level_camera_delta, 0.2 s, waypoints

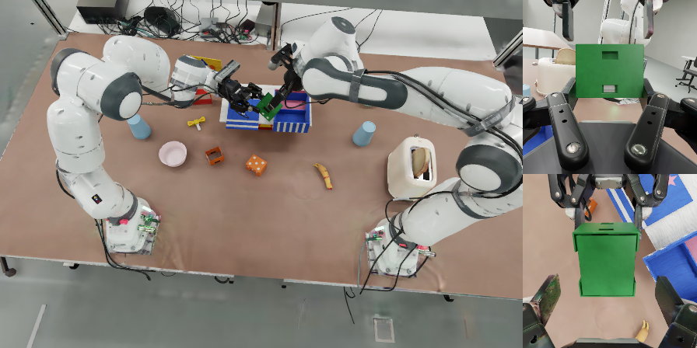R 66 829 638, -42 91 2, 51 22 83, 85. L 18 871 653, 86 -5 -51, -51 -20 -84, 60. Camera 1190, 2 92 40, 100 -2 0

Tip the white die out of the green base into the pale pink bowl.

R500500500500500500499 L504513501497502502460
